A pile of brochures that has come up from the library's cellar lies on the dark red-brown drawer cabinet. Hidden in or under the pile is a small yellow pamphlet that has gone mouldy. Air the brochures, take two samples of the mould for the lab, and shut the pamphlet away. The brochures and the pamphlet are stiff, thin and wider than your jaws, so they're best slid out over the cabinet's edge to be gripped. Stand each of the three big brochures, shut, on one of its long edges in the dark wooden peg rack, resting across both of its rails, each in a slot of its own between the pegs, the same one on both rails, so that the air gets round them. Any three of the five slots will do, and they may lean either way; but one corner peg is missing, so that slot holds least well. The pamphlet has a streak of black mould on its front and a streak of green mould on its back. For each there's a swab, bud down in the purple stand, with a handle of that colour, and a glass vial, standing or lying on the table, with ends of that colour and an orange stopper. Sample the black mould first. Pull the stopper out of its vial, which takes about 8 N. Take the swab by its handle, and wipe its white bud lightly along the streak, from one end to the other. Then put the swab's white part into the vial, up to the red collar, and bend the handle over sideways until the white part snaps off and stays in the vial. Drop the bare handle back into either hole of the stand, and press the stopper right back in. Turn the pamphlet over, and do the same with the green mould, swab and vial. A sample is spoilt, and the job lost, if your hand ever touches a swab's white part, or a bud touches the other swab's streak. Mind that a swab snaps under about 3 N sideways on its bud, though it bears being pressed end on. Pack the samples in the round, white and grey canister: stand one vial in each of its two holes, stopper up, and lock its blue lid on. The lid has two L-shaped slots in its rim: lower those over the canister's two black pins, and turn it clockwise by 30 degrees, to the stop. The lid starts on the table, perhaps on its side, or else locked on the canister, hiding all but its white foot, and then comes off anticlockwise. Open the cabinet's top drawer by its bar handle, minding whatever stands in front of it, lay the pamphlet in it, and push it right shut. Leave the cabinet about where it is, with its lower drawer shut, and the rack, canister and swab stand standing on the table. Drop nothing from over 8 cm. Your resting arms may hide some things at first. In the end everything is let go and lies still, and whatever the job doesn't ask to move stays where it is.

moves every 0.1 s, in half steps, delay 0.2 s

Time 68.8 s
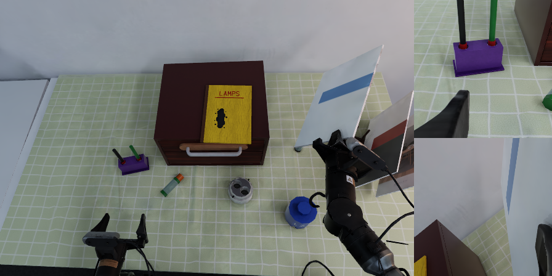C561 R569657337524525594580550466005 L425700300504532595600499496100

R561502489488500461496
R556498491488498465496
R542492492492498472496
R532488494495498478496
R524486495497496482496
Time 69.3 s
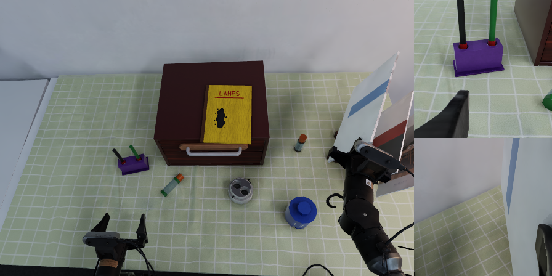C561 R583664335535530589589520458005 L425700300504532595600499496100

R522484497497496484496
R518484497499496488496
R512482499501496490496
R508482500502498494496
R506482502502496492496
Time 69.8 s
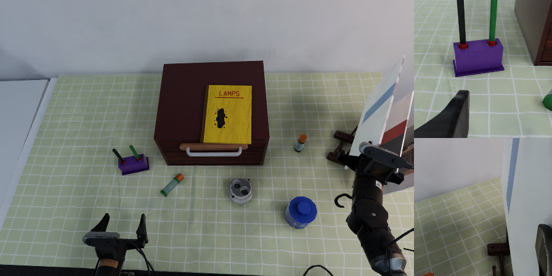C561 R590667334539533586590506457005 L425700300504532595600499496100

R508482502502496492496
R510484501502498492496
R504484502502496494496
R500480504504496496496
R496478504506496498496
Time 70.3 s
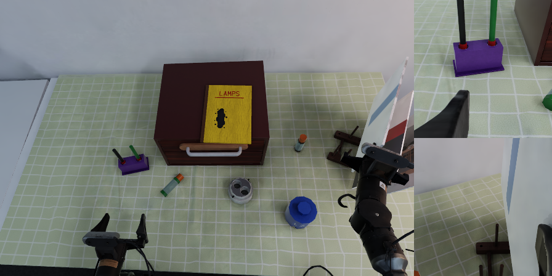C561 R593668333541533585590500456005 L425700300504532595600499496100

R494478504506496500496
R494478504506496500496
R494478504506496500496
R494478504506496500496
R494478504506496502496
R494478504506496502496
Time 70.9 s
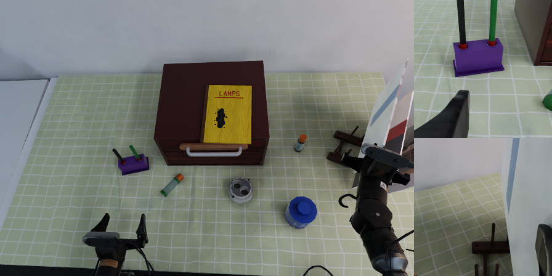C561 R593668333542534584590498456005 L425700300504532595600499496100

R494478504508496502496
R494476504508496502496
R494476504508496502496
R494476504508496502496
R494476504508496502496
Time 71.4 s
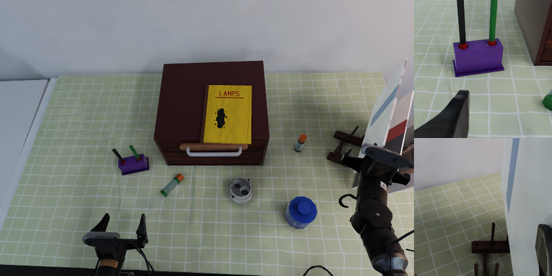C561 R593668333541534585590498457005 L425700300504532595600499496100

R494476504508498502496
R494478504508498502496
R494476504508496502496
R494476504506496500496
R492478504506496500496
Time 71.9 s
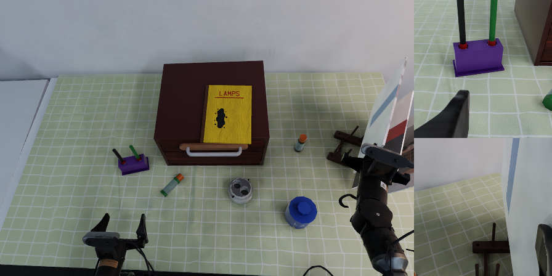C561 R593668333541534585590498457005 L425700300504532595600499496100

R494478504506496502496
R492476504508496502496
R492476504508496502496
R494476504508498502496
R492476504508496502496
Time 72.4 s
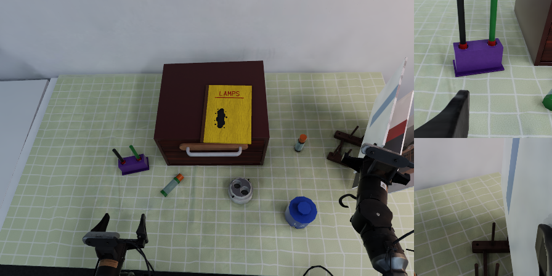C561 R593668333541534585590498457005 L425700300504532595600499496100

R492476504508496502496
R492476504508496502496
R492486504506496502496
R494494504506496502496
R494516504504496506496
R496534504502496508496
R500550502501498510496
R502556502501500510496
R508548500505500512496
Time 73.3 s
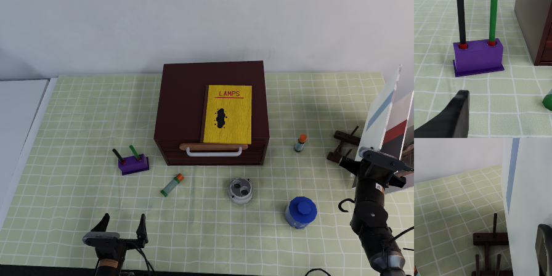C561 R593675333540537584590499457005 L425700300504532595600499496100

R510538499507500512496
R508514502509500510496
R512506501513500509496
R516500501515502509496
R516496501515504509496
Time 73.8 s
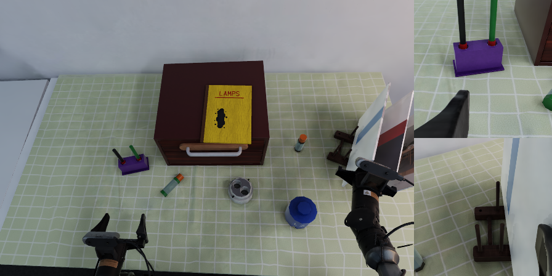C561 R594688331536542583591505458005 L425700300504532595600499496100

R516494501512502507496
R516498499510502507496
R516500499510502507496
R512498499508504506496
R514500499508504508496
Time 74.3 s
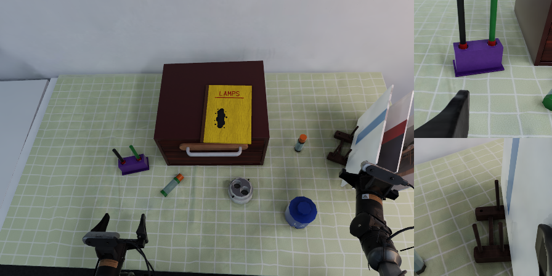C561 R596691331534540585590511458005 L425700300504532595600499496100

R514502497508502508496
R514504495508502508496
R512504495506502508496
R510502497504502506496
R508500500502502506496
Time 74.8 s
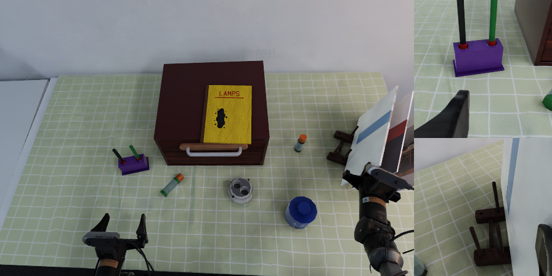C561 R598692330533538586589517458005 L425700300504532595600499496100

R506500500
R504500500
hold
hold
hold
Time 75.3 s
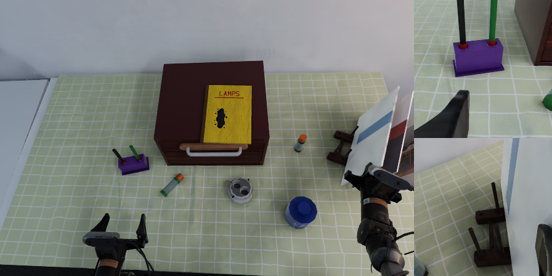C561 R599692330532538587589518459005 L425700300504532595600499496100

hold
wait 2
R502500500502502500518
R502498500500502500518
R502498500500500500511
R500498498
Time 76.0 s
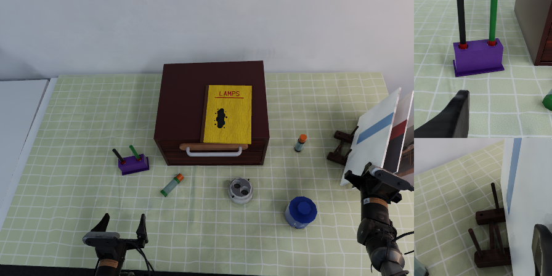C561 R599692330533538587589520458016 L425700300504532595600499496100

R498496498
R496496496
R489496481
R482494465
R469500450498498498500
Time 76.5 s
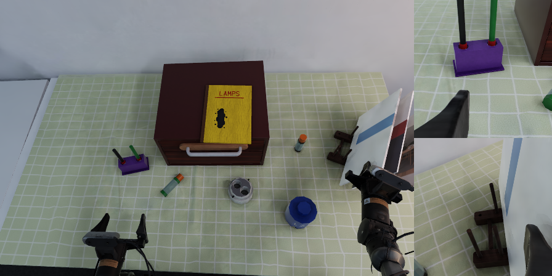C561 R599692330533538587589519458021 L425700300504532595600499496100

R461508440496494498500
R447516453494484492529
R438520469491476488529
R431522490489466485514
R428524502489460485500
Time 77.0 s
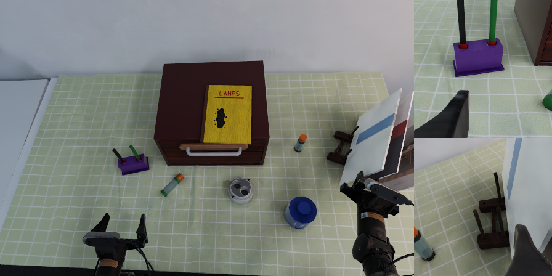C561 R593691322530537588591517462042 L425700300504532595600499496100

R422526508489456485500
R418528511487452485500
R423536524487456487500
R430540536485460491500
R447538555490470495500
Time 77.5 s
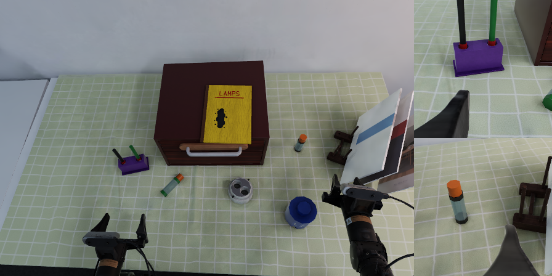C561 R578695323509541591599505488050 L425700300504532595600499496100

R460536568494478498500
R468534572496484500500
R472534574500488498500
R476534573502488498500
R478534575504490498500
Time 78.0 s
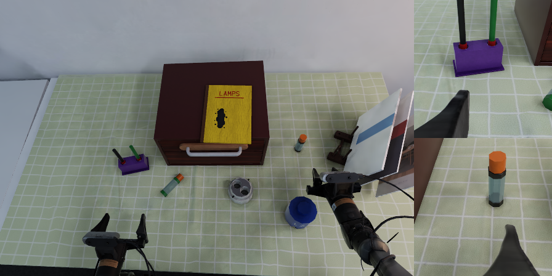C561 R569706334494550587600503506050 L425700300504532595600499496100

R485520555504494500500
R485518549506494498500
R486518545506496498500
R486518545506496498500
R488512539506496498500
